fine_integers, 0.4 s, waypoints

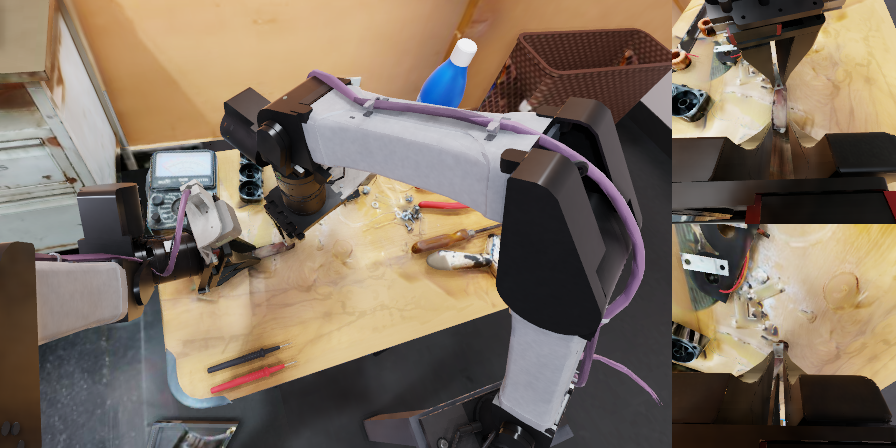R 334 -26 29, 8 -20 -98, -92 -39 1, 9. L 322 39 18, 11 -96 -27, -99 -11 0, 18. Camera 92 72 554, 40 -28 -87, -30 -94 16
33358,-2599,2927,24994,-16618,2663,931,32181,3881,1783,15021,-13366,11403,1847

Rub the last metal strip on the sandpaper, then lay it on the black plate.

32747,218,2645,25120,-16566,2212,0,32224,3778,1498,15195,-13374,11314,740
